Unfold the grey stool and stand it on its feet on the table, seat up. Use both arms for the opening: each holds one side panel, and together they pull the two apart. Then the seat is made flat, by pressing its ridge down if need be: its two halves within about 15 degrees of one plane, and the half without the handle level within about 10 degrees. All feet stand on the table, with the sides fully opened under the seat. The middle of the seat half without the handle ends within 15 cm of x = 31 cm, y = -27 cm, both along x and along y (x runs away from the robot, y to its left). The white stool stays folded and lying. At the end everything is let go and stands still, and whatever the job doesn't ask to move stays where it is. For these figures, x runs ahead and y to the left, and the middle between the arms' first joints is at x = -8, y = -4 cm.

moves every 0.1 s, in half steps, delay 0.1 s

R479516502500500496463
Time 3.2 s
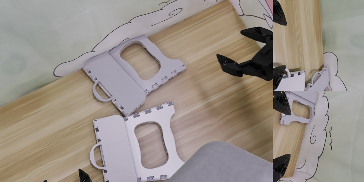C576 R558695338445559559572499569092e602684227 L445726253475557579595498531093e487656126

R460532501502502490463
R442544497502500490469
R439550494501498489485e502500501
R443550494499500488500e507500508
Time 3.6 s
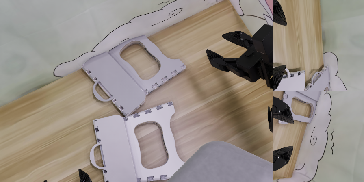C576 R550703339451562562574491567056e600685227 L445726253475557579595498531093e487656126

R446550493501500489500
R441552495501498489500
R445552494500498491500
R446550497502500492500
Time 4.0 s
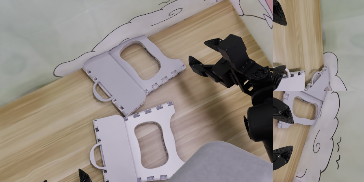C576 R540713338457565562573484567055e599685228 L445726253475557579595498531093e487656126

R448554498500500491500e493504519
R449552496500500491500e499504526
R454552503502500490500
R451556501500498491500
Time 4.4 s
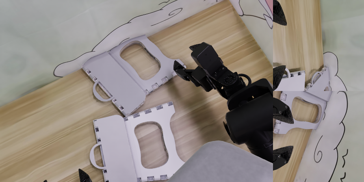C576 R531724339463567564573478565055e596687231 L445726253475557579595498531093e487656126

R457552502500500491500
R471528504
R476524504500500496500e505502527
R481526509e510500531
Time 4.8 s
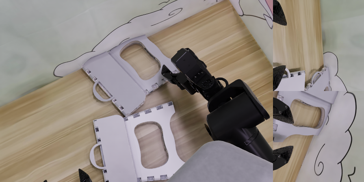C576 R524732339467569564572475565055e593688233 L445726253475557579595498531093e487656126

R481524507503498495500
R485520504
R486518502
R489514504499500497500e503500521
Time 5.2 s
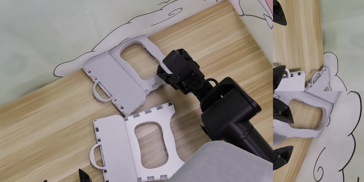C576 R522736341468569565571473565055e593688237 L445726253475557579595498531093e487656126

R490512502e508500526
R490506507
R492508503501500498500
R492510503
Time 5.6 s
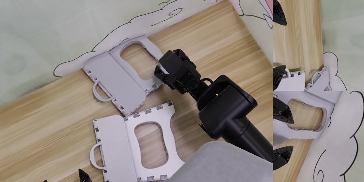C576 R520739341469570564571472565055e594688240 L445726253475557579595498531093e487656126

R490508502e508498517
R496504500e510498516
hold
hold
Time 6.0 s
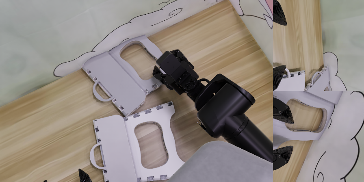C576 R519740341469570564571472565055e594688242 L445726253475557579595498531093e487656126

hold
R495510511
R490520522
R487526527
R486524525
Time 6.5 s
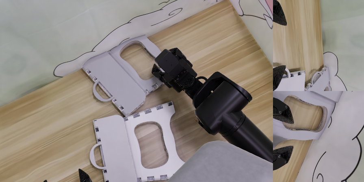C576 R518743345469570565571471565055e593688245 L445726253475557579595498531093e487656126

R488520521501502498500e496498531
R491516515e504496530
R493512515
R494512513
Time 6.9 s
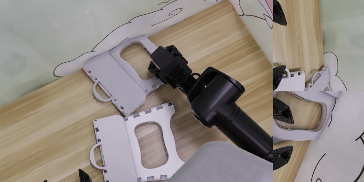C576 R516747348470570565571470564055e592688249 L445726253475557579595498531093e487656126

R494510508
R494508508
R492508507e508496521
R495508506e510494522
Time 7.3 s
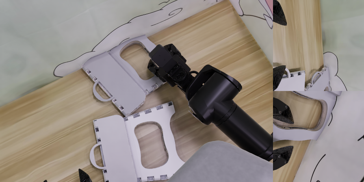C576 R515749350470570565571471564055e591688251 L445726253475557579595498531093e487656126

R498504508500498500460
R497504505500500500460
R499502502500500500460
R498502499500500500470
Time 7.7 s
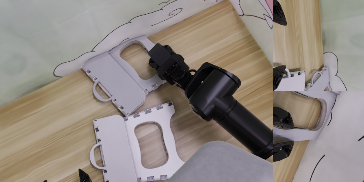C576 R515749351470570565571470564032e592687253 L445726253475557579595498531093e487656126

R498502499500500500469
R499502497500500500469
hold
R511496501492502507490 L500500500500500500462
R522490501487504514490 L500500500500500500462
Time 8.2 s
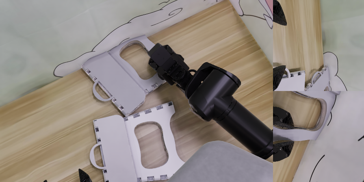C576 R515749351469570564572473564032e593687252 L445726253475557579595498531088e486657126

R546484497484512519490 L514494517501502494468e467506500
R561480491483518523490 L531490534502504486485e456518508
R566482482486522520490e533498453 L542482552503506484500
R565488473491524515490e528496445 L546482557502506481500
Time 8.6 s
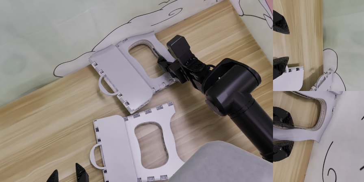C576 R525746349465573559581492558032e597687247 L451726257482559579595490529055e482660128

R554494470493520510490 L539480553504506482500
R541494473493518515490 L537484553504504482500e474538532
R532490473492518518490 L545488554503504479500e471542539
R530490479492516516490e520492467 L540490547503506484500
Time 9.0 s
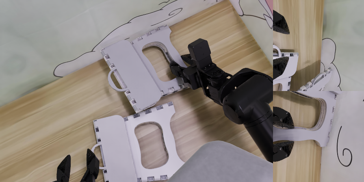C576 R534746342466573559588503547032e600686237 L460723268493559580593476526055e479668135

R522488486492510518490e526490481 L538494546503506484500
R520488490490508522490 L544496551500506480500
R516488494493508521490 L540496547501504483500e483534545
R511490494493506521490e524490491 L538494551504504482500e479530541
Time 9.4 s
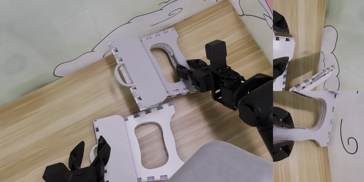C576 R537744339459572556590519540032e603685233 L469722277504559581590463522055e478676144

R509490495491506524490e530488496 L547504550502506481500
R516492499493506519490 L539502544501504483500
R513494500493506521490 L543502544502504481500
R507494499491506524490 L547506550501504478500e479524545
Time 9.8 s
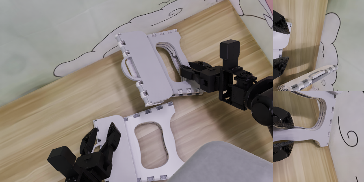C576 R538743337450568553586536535032e606683231 L477722286514556581585452519055e476681153

R508494502493506521490e522492501 L545506545500506480500e469518539
R505494503493508521490e527490504 L540510543500506485500
R505496503492508523490 L546510548502506481500
R504498502493506521490 L546508543502504481500e484514539
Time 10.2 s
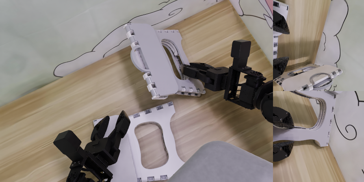C576 R538742337441563551580552528032e609682230 L487724296526553581578439515055e473685161

R502498501494506523490 L544510543502504481500e476512537
R500498500493508525490e514494498 L551516543500506480500
R502498501494508522490e520492500 L546514539499506482500
R501500498494506522490 L546510543502506481500e482510543
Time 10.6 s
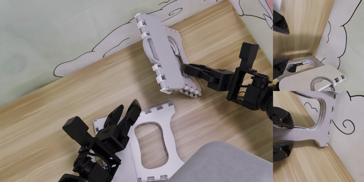C576 R539742337434555552572566521032e609682230 L496726304535548581570429512055e471688170

R497498497493508525490 L551516548501506478500e475508548
R501498498494508522490 L544520538501506483500
R500498500494508522490e511494501 L544518538501506483500
R500498500495508524490e514494502 L550518545501506478500
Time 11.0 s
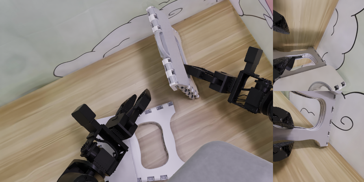C576 R538743337429546553561578514032e609682229 L505729312544541579559420509055e469689179

R499500497497506521490 L542514542500504480500e482502549
R497496497496508522490 L543518540499504482500e475500550
R495494497495508524490 L545526536500506485500
R497492501497508521490e507496503 L544522534501506483500
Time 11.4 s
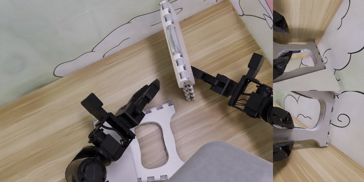C576 R537743335425536555548588508032e610681228 L514733321552534578547412506055e468690189

R500492504499506513490e518492508 L527510523501504489500
R496494498499502511490 L518510519499502493500e479496530
R496494500499502513490 L519508520500502491500e474494532
R497492503499504511490 L522516515501504494500
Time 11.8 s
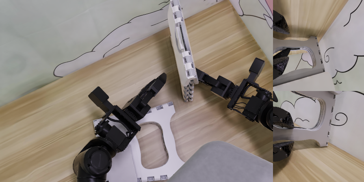C576 R537743335424530557540591505032e611681229 L520734326556529577540408505055e468689196

R496490505502504510490 L518512513501502494500
R496490505502504510490e513494506 L514508513
R497490505501504507490e519492511 L512504512500502496500e483494523
R496492498 L511504510e477492522
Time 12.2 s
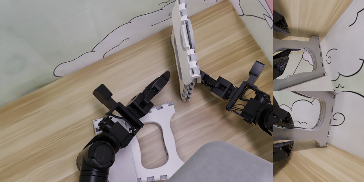C576 R537742336424526560536593504032e611681229 L523735328558525577535406504055e467688201

R496494498500500504490 L508510506500502500500
R498492504501502507490 L509508504500502496500
R497490505501502507490 L507504508
R497492505e509496509 L506502507
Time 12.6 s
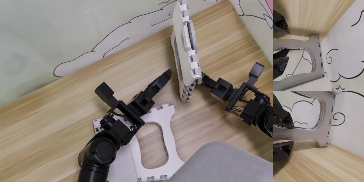C576 R537743335424525560533594503032e612681229 L524737329559525576534406504055e464687204

R498492504e512496508 L505500503e484494510
R498494499 Le483496508
R500496500 L501504498
R501494503
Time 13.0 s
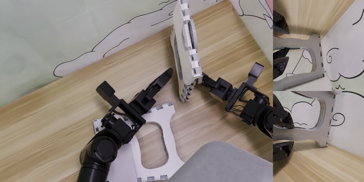C576 R536742335424524560532595503032e613680230 L525737330560524576533406504055e463687205

R501496503
hold
hold
hold
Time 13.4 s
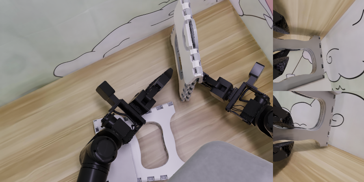C576 R537742336424524560532595503032e613680230 L525737330560524576534406504055e464687207

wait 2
L511506514
L524512529
L535510538
L532508535
L526508530e507484547
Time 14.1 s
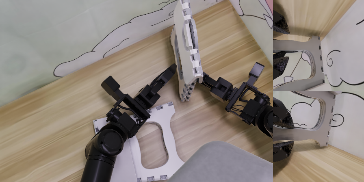C576 R537742336424524560532595503032e613680230 L530740336560525576533406504055e467685213

L522506523e502484543
L520506514
L516502512
L514500513
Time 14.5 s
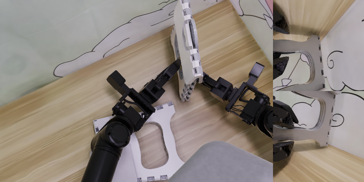C576 R537742336424524560532595503032e613680230 L533741340560525576534406504055e469683220

L511500514
L512500512e501486527
L512500512e495484531
L511502505
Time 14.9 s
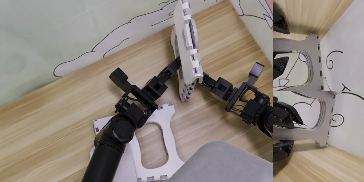C576 R537742336424524560532595503032e613680230 L535741343559524577532406504055e469681223

L506506501502504501460
L505502503501502498460
L503500503500500500460
L504498502500500500469
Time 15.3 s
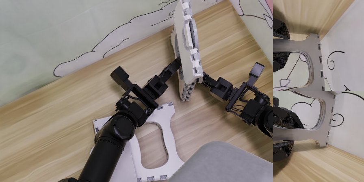C576 R537742336424524560532595503032e613680230 L535742343560524576533406504032e469679226

L502498501500500500469
L502498501500500500469
R513498501 L497496501501502503490
R525496503501504498490 L491496500500504504490
R549496503501508494490 L480494500499506506490
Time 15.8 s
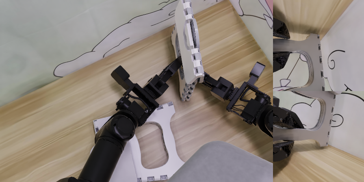C576 R539741336424524561532595504032e615679229 L535741343561524575534406503032e467679227

R566496504500510491490 L471494500498508508490
R576498502500510491490 L468496503500510509490
R574500501500510491490 L469498505502510510490
R548502500501506494490 L480500506501506507490
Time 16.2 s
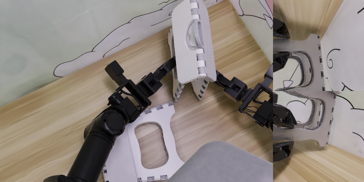C576 R552740336430527566538593501032e618676226 L530741343565528571539408501032e463677228

R540506499500506496490 L480504504500504504490
R541508497500506496490 L482504505500504504490e484484519
R543508498500506496490 L480504506499504506490e484482519
R529506498 L484502506502504505490
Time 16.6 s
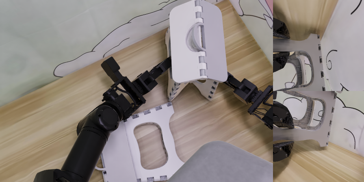C576 R559741336433529569540592501032e621674224 L528741343566531568542409500032e461675231

R525508498e514490502 L483504503
R522508499 L481506502
R522508499 L481504502
R520508500 L483504503
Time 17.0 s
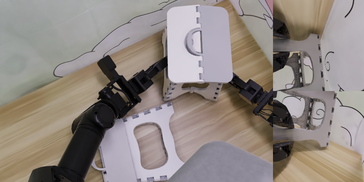C576 R562742336433529568540591501032e622673224 L525742343567531568543410499032e460674232

R519508502499504497490 L485502504
R518512504 L484506506
R516516503 L484510506
R518520504 L484512506
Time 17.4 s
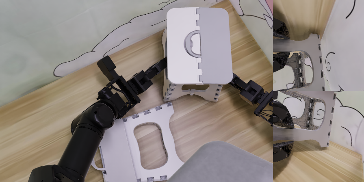C576 R563742335433529568540592501032e623673224 L526743343567530567542409499032e461673233

R517520506 L483510508
R517514506 L483506508
R516512503 L483506508
R516512503 L484504506e491494505
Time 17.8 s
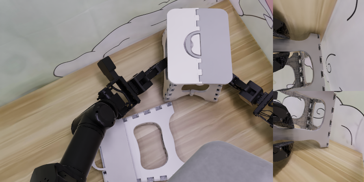C576 R563743336433528568540592501032e622674224 L526744343568530567542409499032e462673234

R516512503 L482504505e489494504
R514512502 L483504503
R514512502 L482504505
R514512502 L482504505
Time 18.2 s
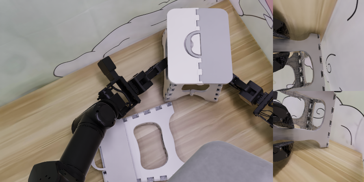C576 R563743336433528568540592501032e622674224 L526744343568530567542409499032e461672235

R514512502 L482504505
R514510502497504497518 L482502505501498503518
R514508502497502497518 L482502505501498503518
R515500491499502497515 L483498494501498503515
R504490478498500499506 L501492478500500500506
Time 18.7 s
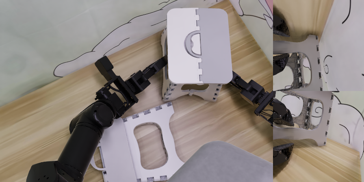C576 R565743336434529569541591501047e623673223 L522744344566532569544410499047e459673233

R513488471 L497486468
R522490473 L493482468
R523496475 L489482477
R516478479 L493466481
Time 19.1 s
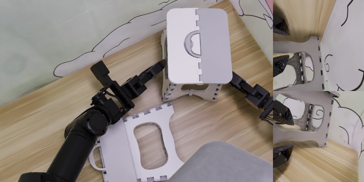C576 R568740331434529569541591500048e625669219 L519742339565532569544410499048e451674227

R516460481 L497450483
R510474487 L501460489
R505496494 L508484493
R500506496 L512496492
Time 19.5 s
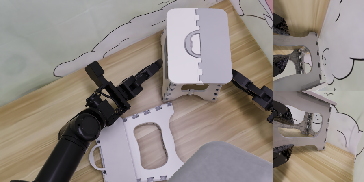C576 R569735329434529569541591500048e627666216 L517736337565531569544410499048e446674223

R502504496 L511498494
R502504496 L511498494
R501504498 L510498493
R501504498 L508498497
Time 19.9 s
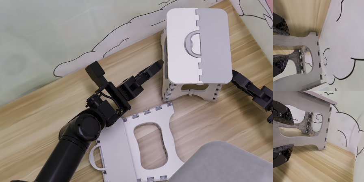C576 R570735329434530569541591500048e627666216 L518737337566531569544410499048e446674223

L505496498
hold
hold
hold
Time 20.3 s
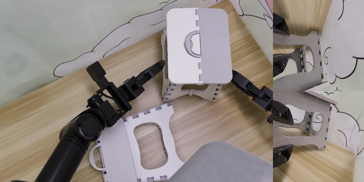C576 R569735329434530569541591500048e627666216 L518736337566531568543410499048e446674223

hold
hold
hold
hold
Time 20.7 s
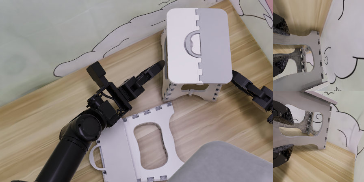C576 R570735329434530569541591500048e627666216 L518736337566531568543410499048e446674223

hold
hold
hold
hold
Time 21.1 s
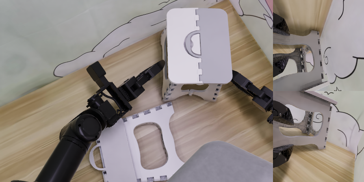C576 R570735329434530569541591500048e627666216 L518736337566531568543410499048e446674223

hold
hold
hold
